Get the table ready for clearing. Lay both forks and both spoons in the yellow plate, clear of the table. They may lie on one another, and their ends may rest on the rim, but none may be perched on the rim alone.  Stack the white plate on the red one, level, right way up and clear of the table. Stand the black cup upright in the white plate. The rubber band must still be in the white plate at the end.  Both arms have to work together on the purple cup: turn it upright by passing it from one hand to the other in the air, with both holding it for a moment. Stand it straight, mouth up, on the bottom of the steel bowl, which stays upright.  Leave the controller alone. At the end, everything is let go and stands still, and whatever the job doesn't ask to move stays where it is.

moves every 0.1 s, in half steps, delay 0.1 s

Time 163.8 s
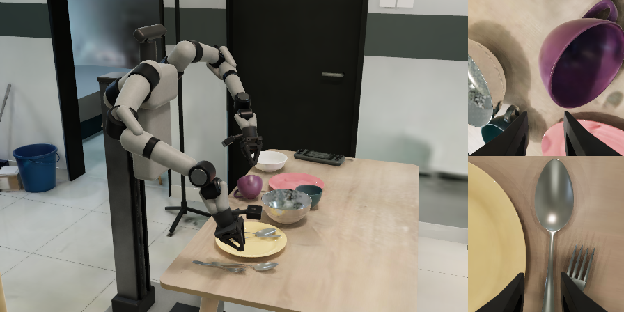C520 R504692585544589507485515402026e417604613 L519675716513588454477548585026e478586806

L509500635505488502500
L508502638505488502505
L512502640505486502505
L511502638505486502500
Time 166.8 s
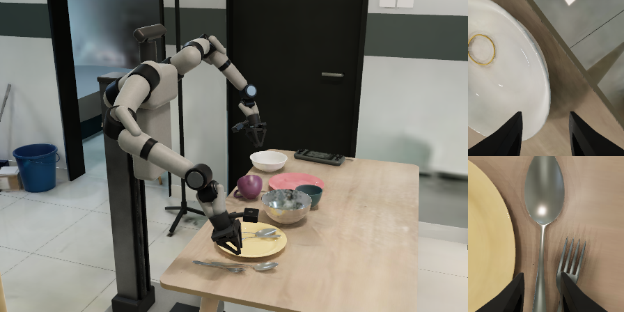C520 R502696584544589506484514402026e417606613 L528691802519592466455539580034e469580812

R514544509 L506534486
R519534510 L504530491
R519524506 L503526492
R513518502 L502520495
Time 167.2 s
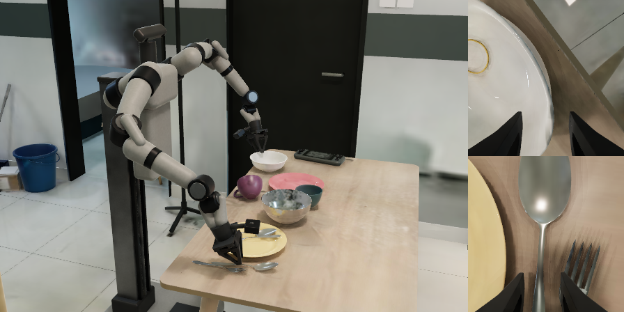C520 R503704585544590507485515402026e420611615 L530697799519592465455540580034e472584812

R510516502 L503514496
R508510503502500499474 L502508499502498499466
R505504502502500499474 L499506503502498499466
R503502501502500499488 L496502502501500502479
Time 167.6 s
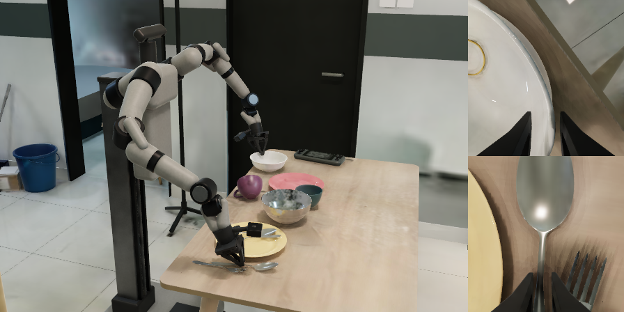C520 R505705585544590507485515402000e421613615 L531698799520592466455540580005e473586812

L496502500501500502495
L496502500
L494502501
L496502500
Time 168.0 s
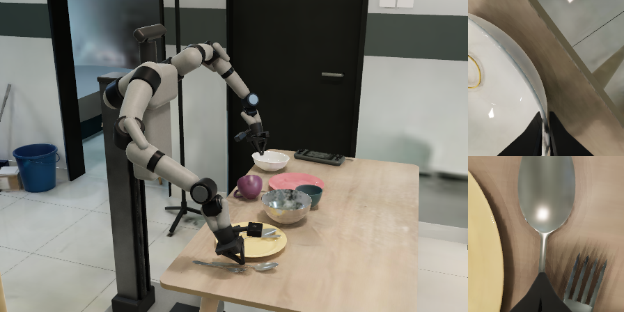C520 R505705585544590507484515402000e421613615 L531698799520592466455540580005e473586812

L495504498
L496502500
L496502500
R498492501 L496492500
R498484501 L496480500
R497470499 L499460498
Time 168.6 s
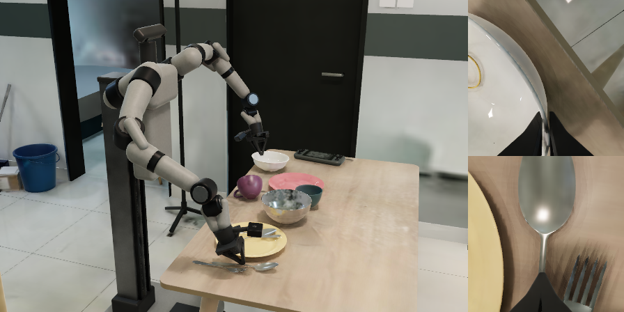C520 R504705585544589507485516402000e421612615 L530698799519592467455538581005e472584812

R499456498 L505442502
R503444494 L514442502
R503440492 L514452502
R499454494 L511472499
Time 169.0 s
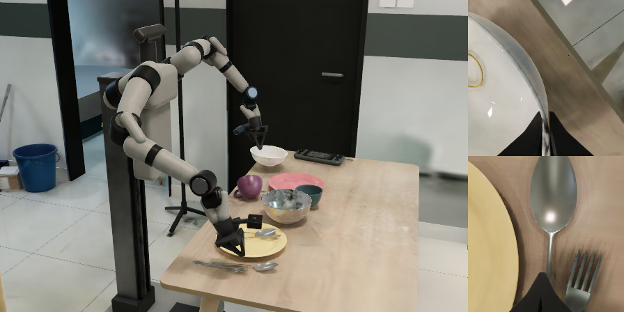C520 R505696585544589508485517403000e419608614 L529690799518593467455537581005e469580812

R498468496 L508484498
R496484497 L508490498
R497492499 L508490498
R498496501 L508490498
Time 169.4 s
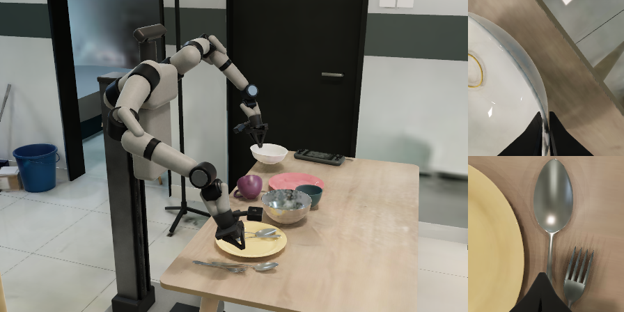C520 R505693585544589508485516403000e418605613 L529689799518593467455538581005e469579812

R500496500 L508490498
R500496500 L506492499
R500494500 L505494497
L504496498
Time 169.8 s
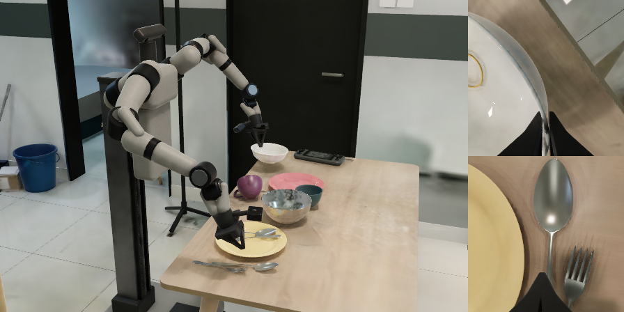C520 R505692585544589508484516403000e418605613 L530688799519593467455538581005e469578812

L502498499
hold
hold
hold
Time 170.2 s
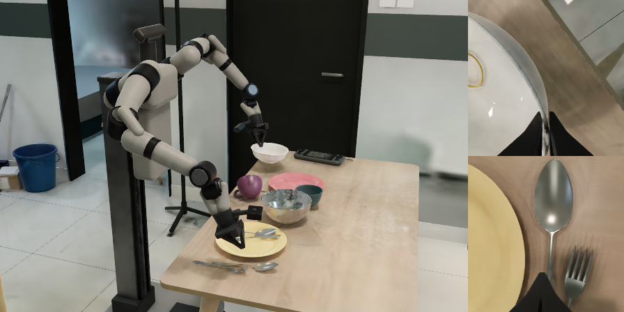C520 R505692585544589507484516403000e418605613 L530688799519592467455539580005e469578812

R500500500500500500527 L507500487
R500500500499500498527 L512500476
R500500500499500498521 L525500444
L536500422
L549500391
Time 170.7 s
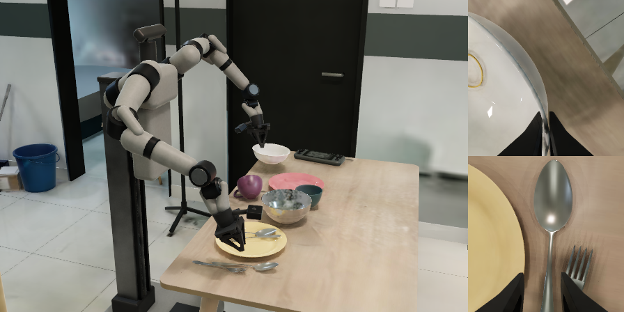C520 R504692585544589507484515402027e418604613 L533688791519593467454538580005e470579812

L556500383
L557498376
L555498377
L553500380
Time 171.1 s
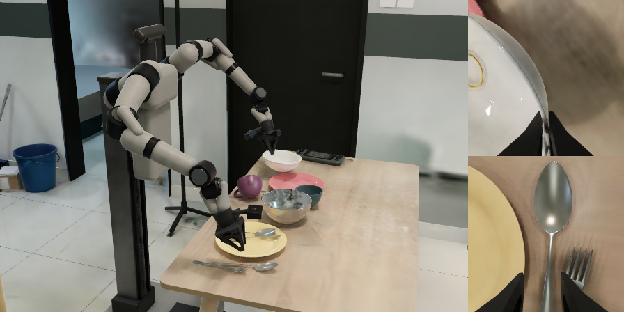C520 R505691585545589507484515402027e418604613 L543688769519592467454538580005e476584809

L551500386
L541504402
L534508419
L521526458
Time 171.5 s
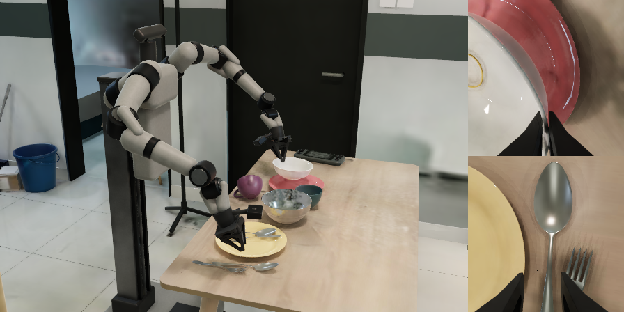C520 R505692585545589507484515402027e418604613 L551689749519592466455539581005e482591805

L512540480
L504542495
L501534497
L504518495
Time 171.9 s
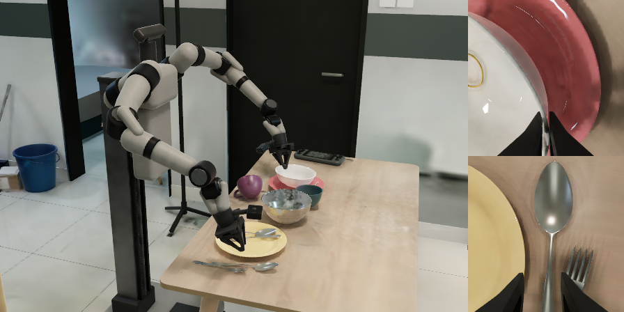C520 R505692585545589507484515402027e418605613 L551695747518592466454538580005e485596803

L508512498
L506508499501500497532
L505504497501500497532
L505504497502500499524
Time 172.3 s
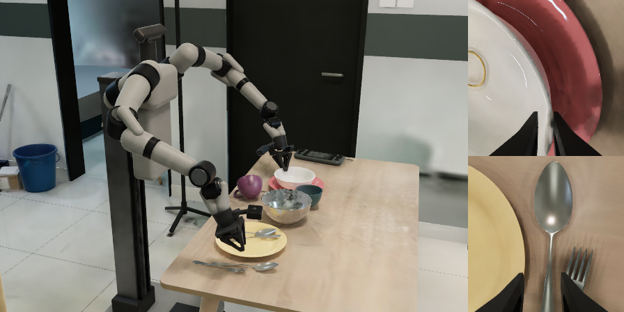C520 R505692585545589507484515402027e418605613 L552696747519592466455539580030e486597802

L504504498502500499506
L502504499
L501504502
L501504502
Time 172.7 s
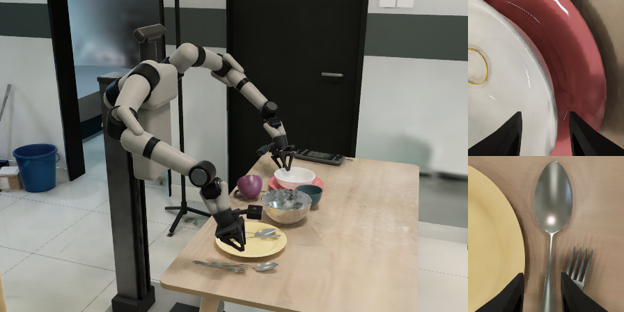C520 R505692585545589507484515402027e418605613 L553696747519592466455539580035e486597802

hold
hold
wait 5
R497502499498500501500
R494506501496502502500
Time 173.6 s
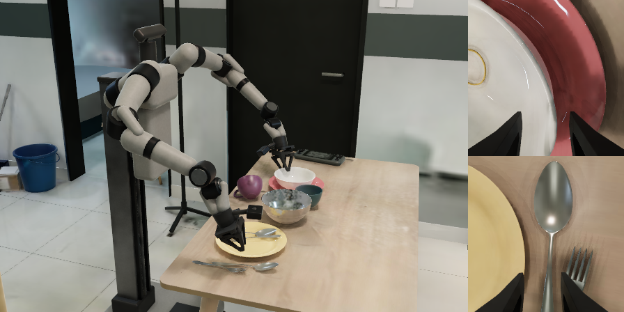C520 R505692585545589507484515402027e417604613 L553696747519592466455539580035e486598802

R490508503495502503500
R488510504
R490508503496502502500
R491506500494504501500
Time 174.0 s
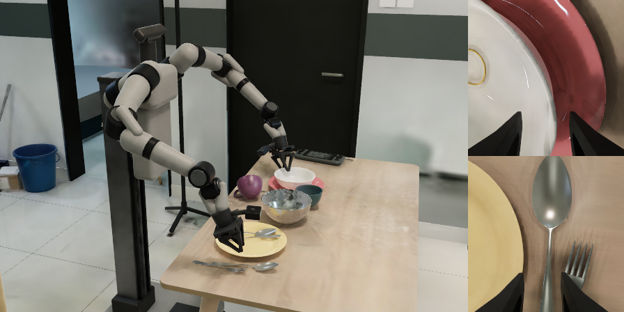C520 R503693585544590503483512402027e416604613 L553696747519592466455539580035e486598802

R495508503496502500494
R495512503496500502494
R493512499
R495512503496502502500
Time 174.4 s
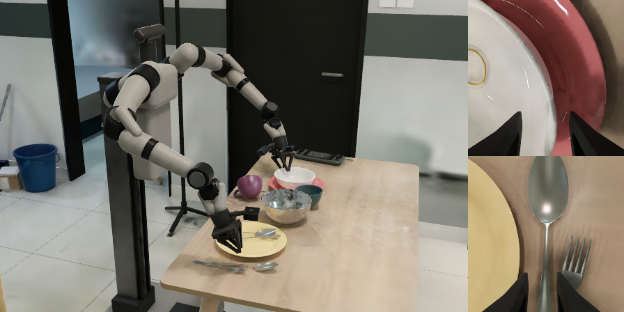C520 R502695585543590500481509402021e416605613 L553696747519592466455539580035e486598802

R496512502
R496514505498502501500
R497512504496502502500
R497512504
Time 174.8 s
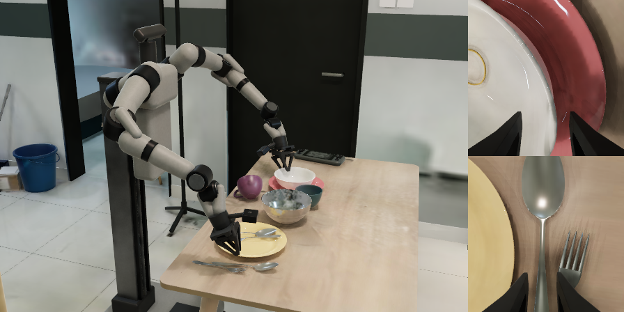C520 R501697585542591496479506402021e416606613 L553696747519592466455539580035e486598802

R499512507498500501500
R499510507
R503512505
R506510503
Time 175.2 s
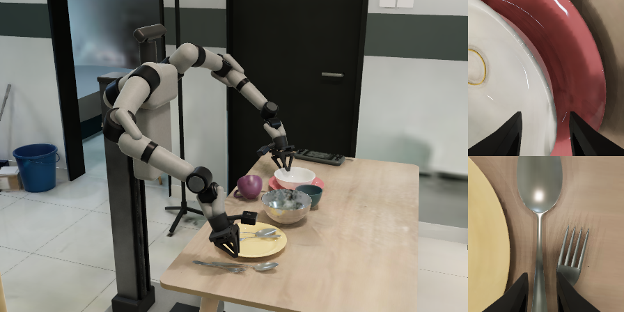C520 R500698586542591496479505402021e416607613 L553696747519592466455539580035e486598802

R508510503
R505512497
R505512497
R507512501
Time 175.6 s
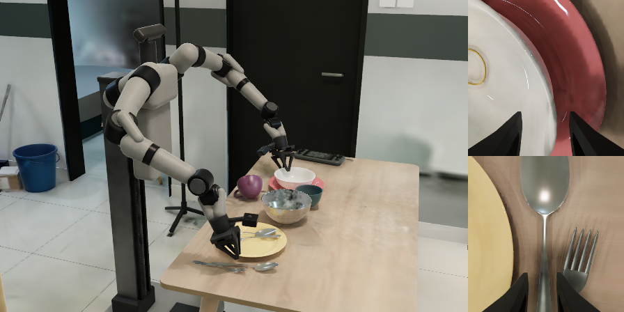C520 R501701586541591496479505402021e417608614 L553696747519592466455539580035e486598802

R509510500
R510510497
R508506498
R509504500
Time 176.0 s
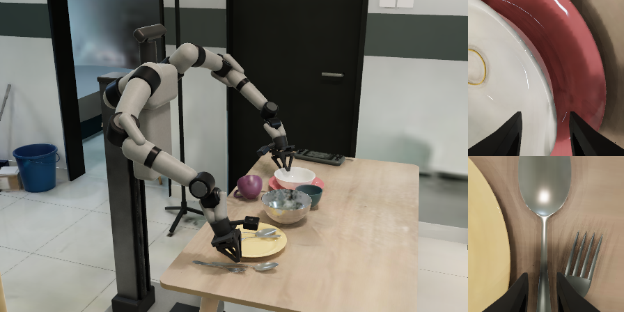C520 R502703586541591495479504402021e418610614 L553696747519592466455539580035e486598802

R509506500
R509508500
R509510500
R509510500
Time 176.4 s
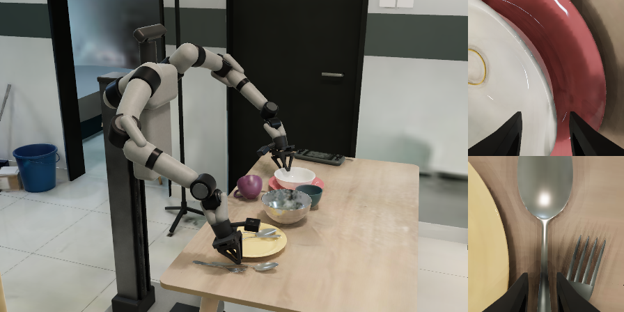C520 R502705586541591495479504402021e419611615 L553696747519592466455539580035e486598802

R511508499
R509504500
R507504501
R506506499
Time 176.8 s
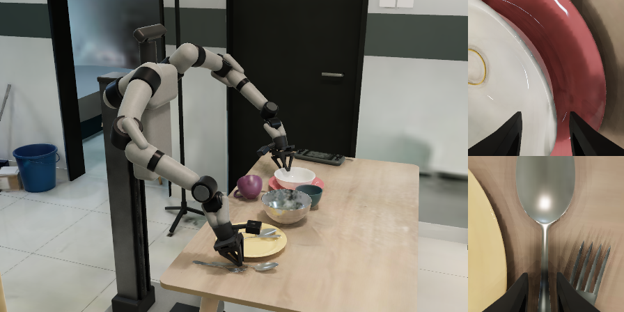C520 R503706586541591495479504402021e420613615 L553696747519592466455539580035e486598802

R509508500
R509510500
R507508501
R504508500
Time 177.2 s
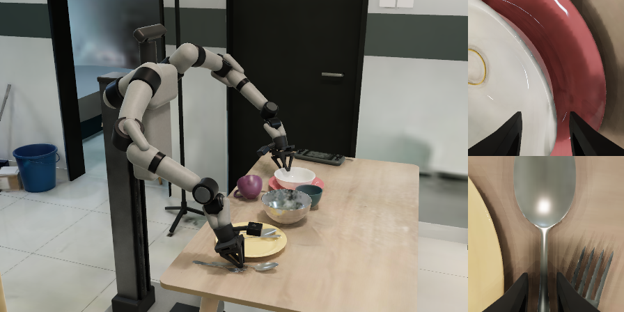C520 R504707586541591495479504402021e421614615 L553696747519592466455539580035e486598802

R504510503
R500500500
R500500500
hold
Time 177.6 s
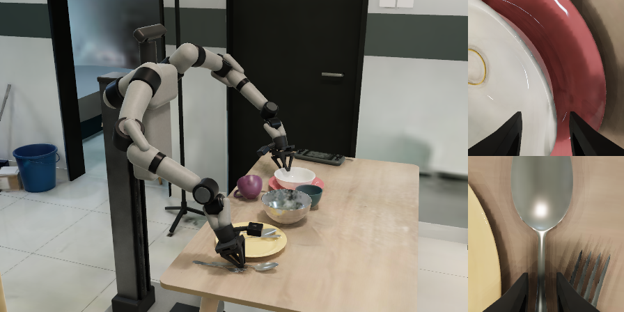C520 R504707585542591495479504402020e421614615 L553696747519592466455539580035e486598802

hold
R501502502500500500480
R501502502500500500480
R501500502500500500493
R501500502500500500494
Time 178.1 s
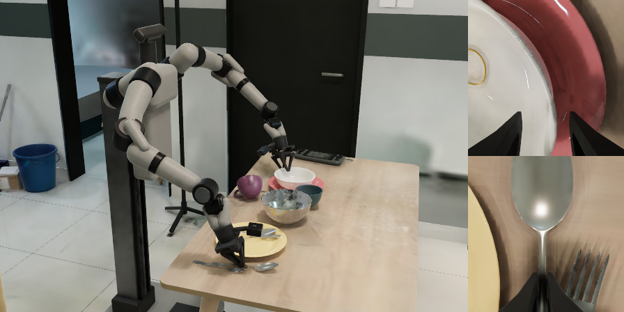C520 R504707585542591495479504402007e421614615 L553696747519592466455539580035e486598802

R500500500500500500494
R500500500500500500494
R500492500
R500480500
R499466498
R500456496
R502440490
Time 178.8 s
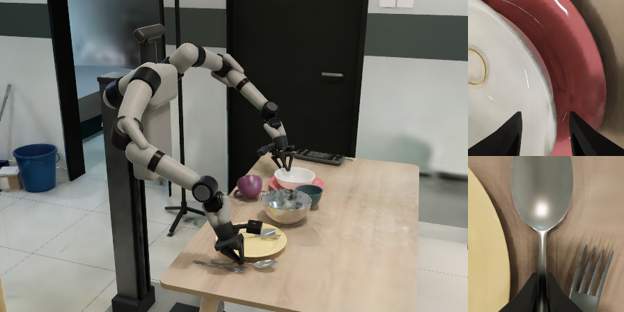C520 R504704586542591497479506402007e419611615 L553696747519592466455539580035e486598802

R504432491
R503444492
R500460491
R497480495
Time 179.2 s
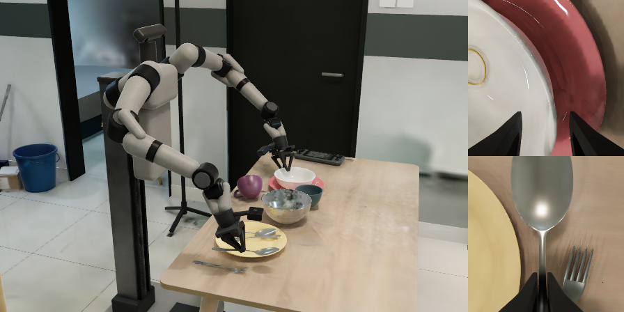C520 R505694586542591496479505402007e418606613 L553696747519592466455539580035e486598802

R498490496
R499494498
R501494497
R501494497
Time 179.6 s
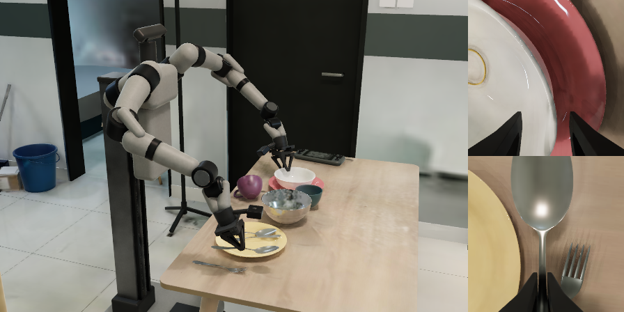C520 R504693586542591496479505402007e417606613 L553696747519592466455539580035e486598802

R501494497
R499496498
hold
hold
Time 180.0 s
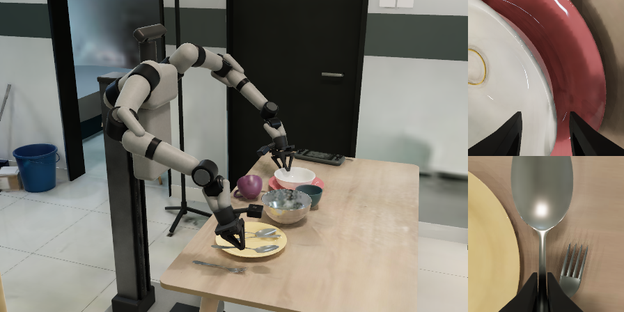C520 R504693585542591495479505402007e417605613 L553696747519592466455539580035e486597802

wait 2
R502502512501496502494 L496486505
R504504525499492503494 L494474510
R512508553500480504494 L491452514
R515512571500472509494 L492440520
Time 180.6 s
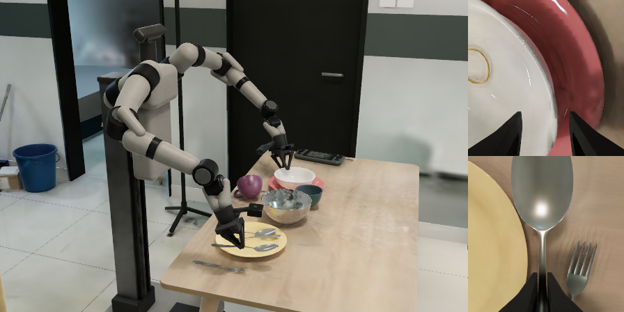C520 R504693589540592497484503401007e418605614 L552693748520592467455539581035e484595803

R519514589503468510494 L496440500501498502500
R525512595504468507494 L499446480502498504500
R520520573503474505494 L504458435508494507500
R514528549502482504494 L512468401512490510500
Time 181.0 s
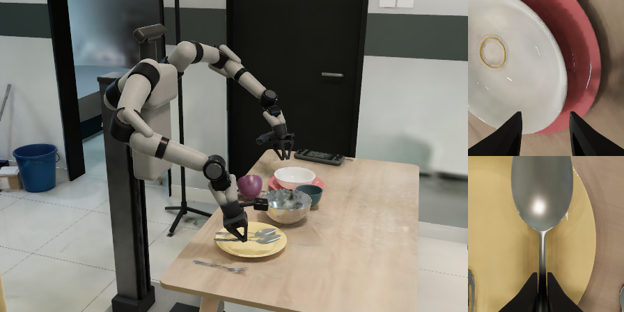C520 R508697606534594505505504400007e421607614 L553683746519594472451533580035e484590803

R507534526501490502494 L512470363511492512500
R500538509 L512470354514492513500
R496534502 L519466355513492511500
R496530505 L519468359513492511500
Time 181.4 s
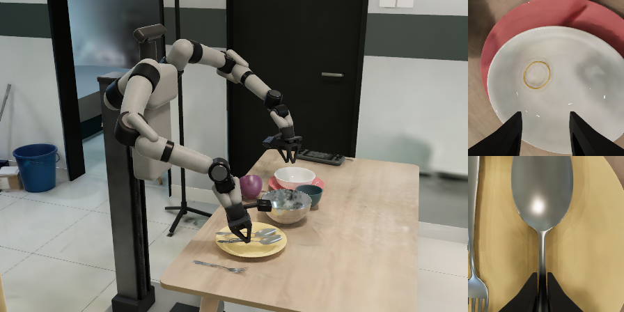C520 R508702608533594506508503400007e423610615 L556678721512598485443520580035e493595792

R501518506502500499516 L515476377512492510500
R503510505502500499516 L509480387509494509500
R502506504502500499514 L508506424505496506500
R501506502 L508530451504498503500
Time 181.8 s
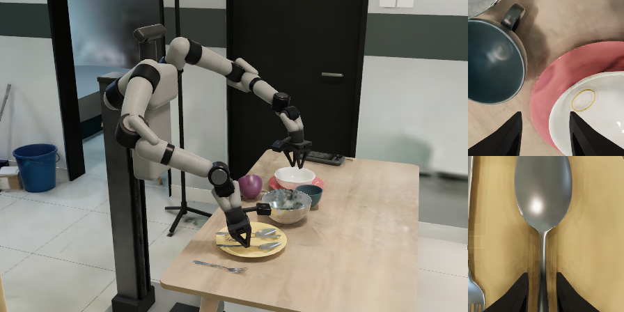C520 R509703609533594506509504400021e424611616 L559675700506599492438510578035e501601776

R501506502 L502540478
R498506501 L499540494
R499504503 L501518497
L500504496
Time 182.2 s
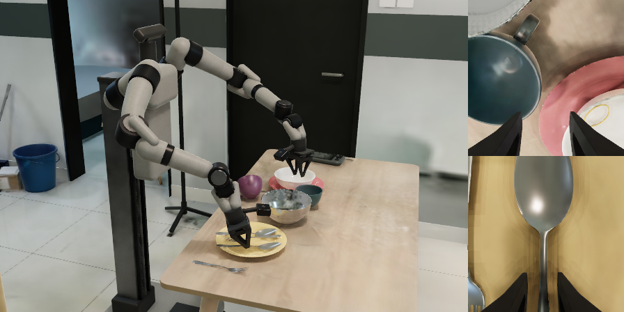C520 R508704609533594507508504400022e424612616 L559682699505600494436507577035e502604771

L502498495
L502498495
L502496495
L502496495
L500498496
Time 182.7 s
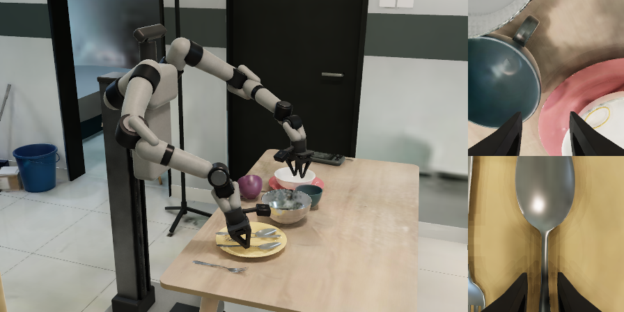C520 R508704609533594507509504400022e424612616 L559682699505600494436508577035e502605770

hold
R496488500 L502512495
R492474497 L503524492
R490450494 L502536490
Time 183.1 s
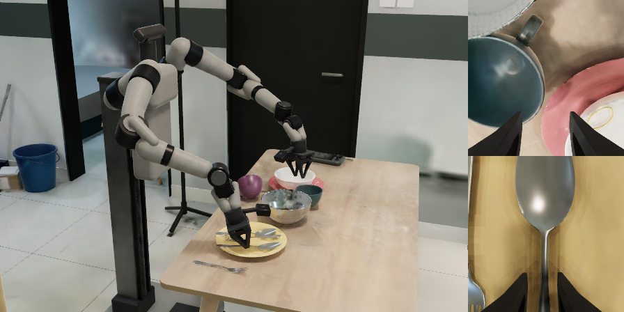C520 R508703610533594508509505401022e423610615 L560684698506600494437509577035e502606769

R491432491 L502544490
R477430474496512502500 L501540493
R461440455496522505500 L499534494
R428464427494540510500 L499528494
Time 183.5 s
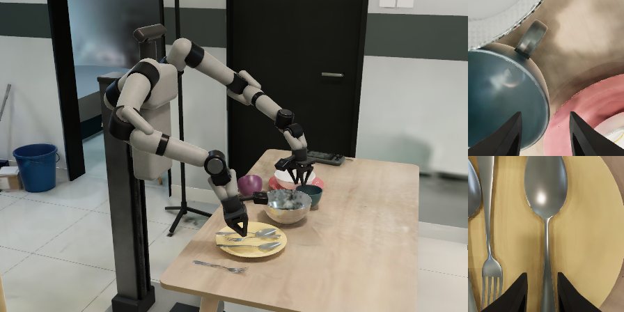C520 R503692607532594506502506400022e418603614 L561691696506600494437509577035e503610766

R412478408492552511500 L501524497
R414484409492550511505 L499518498
R422494423496544509505 L499514498
R454516445497530506500 L499508498500500500465
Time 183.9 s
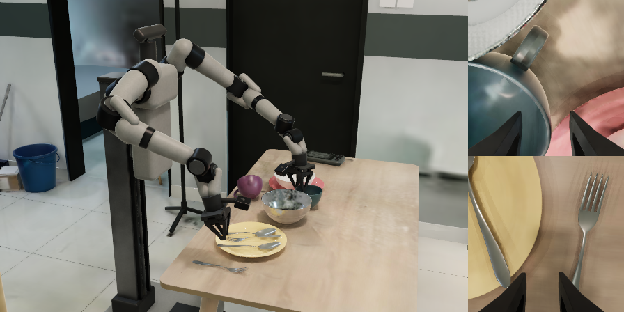C520 R488688591526596494469502405026e412598613 L561695696506600494437508577035e502612764

R474538459496520505500 L499504498500500500465
R493544483499508503500 L500502500500500500479
R506534499 L500502500500500500495
R508514498e515502503 L500502500500500500495
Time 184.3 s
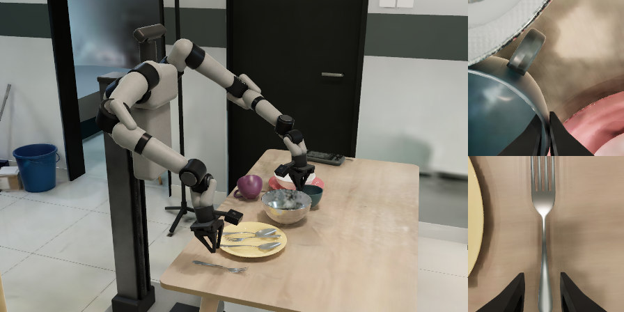C520 R485696586523597490461500408026e412599613 L561696696506600494437509577006e502612764

R504502500e510492502 L501502502500500500495
R504492500 L503492505
R511488499 L505482509
R508490498 L504464507
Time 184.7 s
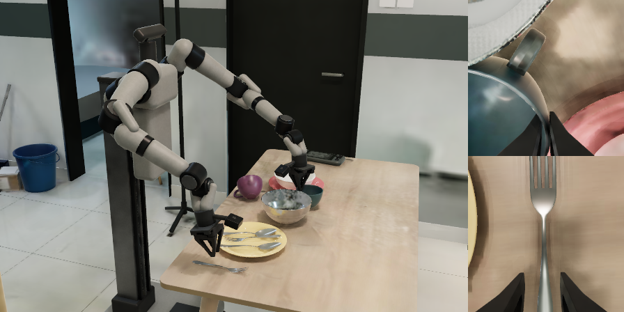C520 R484697586522597490461500408026e413600613 L561695696506600494437509577006e502611765

R505492497 L505448506
R505494497 L504434503
R504496498 L502430504
L503444505
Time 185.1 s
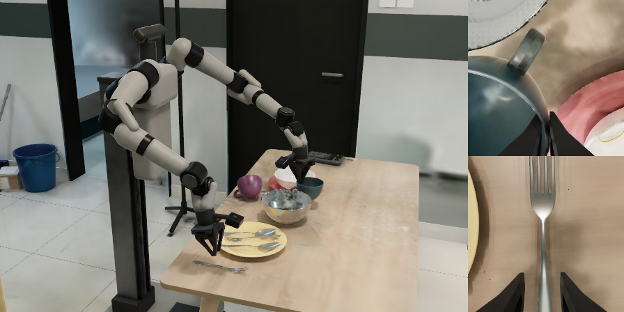C520 R485697586523597490461499408026e414599613 L561685696506600493438509578006e503607767

Re508488503 L503462505
Re508488503 L498482505
L497492504
L499494503
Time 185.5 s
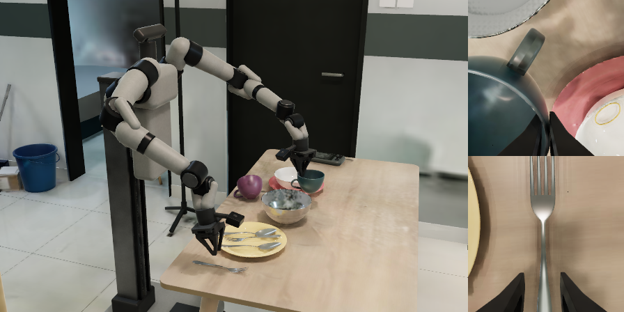C520 R486696585523597489461499408026e414598613 L562680696507600493438509578006e503604768

R496504502 L499494503
R495506503 L499494503
L499494503
L499496503
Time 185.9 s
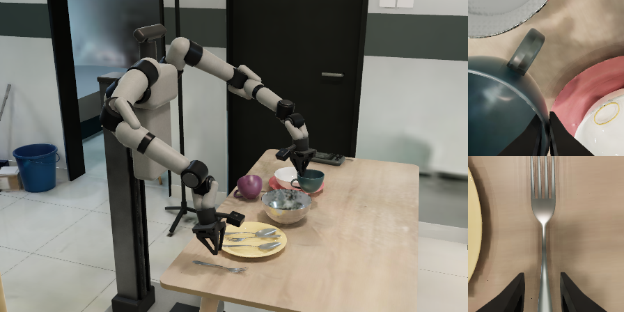C520 R485696586523597490461500408026e414598613 L561680697506600494438509578006e503604768

hold
hold
hold
hold
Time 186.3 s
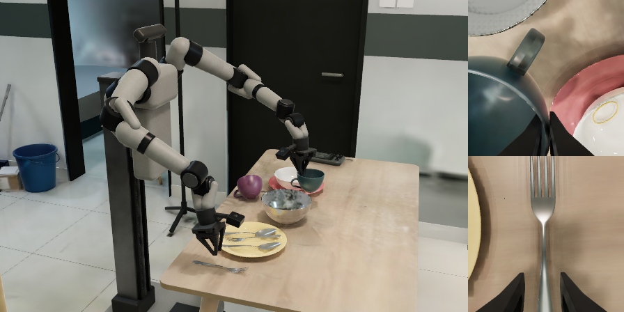C520 R485696585523597490461500408026e415599613 L561680697506600493437509577006e503604770

hold
R502510499 L498498513
R505520497 L496496527
R507532496 L495492559
R507542496 L491490582
R507540496 L488492608502498499495
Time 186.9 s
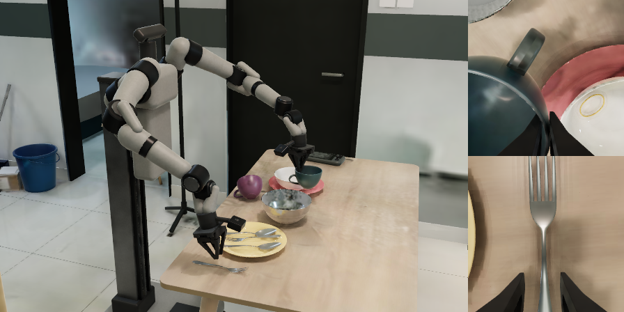C520 R486701585523597490461500408026e417602614 L559678706505600494437508577005e500600777

R507532496 L487494622
R507524496 L486502625502500499495
R504520495 L487508622
R504516498e513502504 L486516600
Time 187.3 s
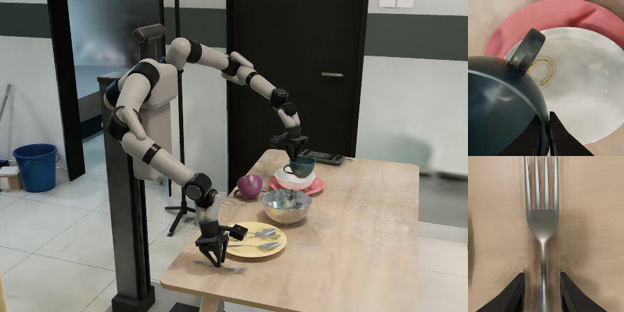C520 R488706584523597490461500408026e419605614 L557677729506600495437508577005e494594791

R502514499e513500504 L487524579502500499495
R501506497498500501475 L488542547
R502502499500500500475 L490550521
R500502500498500501487 L496554505
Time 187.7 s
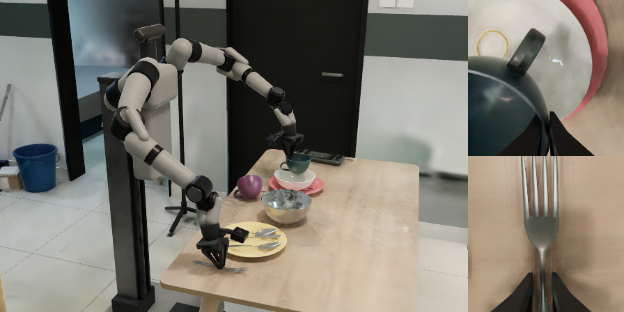C520 R489707584524597490461500408004e421606615 L555683741506600496436507576005e490592796

L496556500
L497544495
L497534495
R501494502 L498524496
